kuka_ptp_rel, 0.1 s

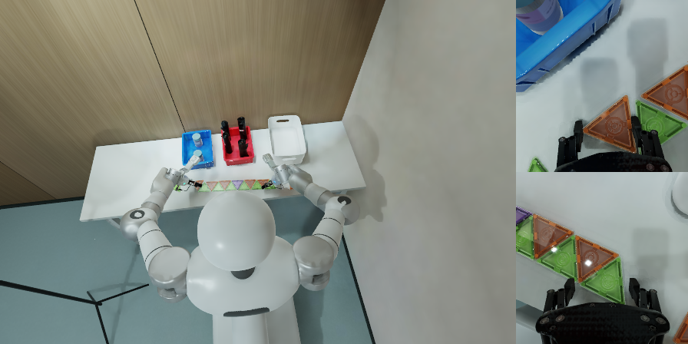R joints 65 33 -88 -65 96 47 -16, 552 -150 31, 31 21 -93, 39 -92 -7, 70. L joints -68 29 99 -40 -71 33 -24, 609 273 16, 37 -23 -90, -53 -85 0, 59. Camera -185 -44 1385, 52 -3 -85, -8 -100 -2

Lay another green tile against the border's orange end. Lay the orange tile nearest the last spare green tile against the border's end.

R: PTP_REL {A1 0.04, A2 0.98, A3 0.96, A4 -1.07, A5 2.43, A6 0.49, A7 -3.32}
R: GRIP(71.0)
L: PTP_REL {A1 0.02, A2 0.13, A3 -0.09, A4 -0.43, A5 -0.10, A6 0.13, A7 0.34}
L: GRIP(54.9)
